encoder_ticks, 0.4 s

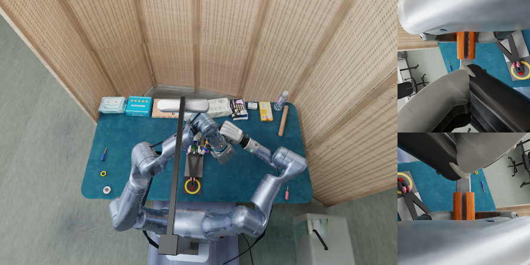R joints 73 -57 149 89 -90 -108 -152, 360 -87 400, -15 78 -61, 34 62 71, 27, tips -10 102 118, -23 121 145, -29 85 92, -45 83 82, -60 78 70. L joints -146 -64 2 -40 5 -83 83, 297 -77 424, 39 62 -68, -31 -61 -73, 32, tips -2 93 116, 16 120 144, 19 65 66, 34 65 59, 50 71 53. Camera -83 -48 1322, 46 2 -89, 5 -100 0
2879,1395,3741,3063,1022,824,319,27,-10,102,118,-23,121,145,-29,85,92,-45,83,82,-60,78,70,387,1316,2072,1590,2103,1098,2997,32,-2,93,116,16,120,144,19,65,66,34,65,59,50,71,53

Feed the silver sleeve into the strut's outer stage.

2879,1395,3741,3063,1022,824,319,0,-10,102,118,-23,121,145,-29,85,92,-45,83,82,-60,78,70,383,1512,2082,1321,2090,1293,2883,39,-2,93,115,16,119,144,19,65,66,34,65,59,50,71,53
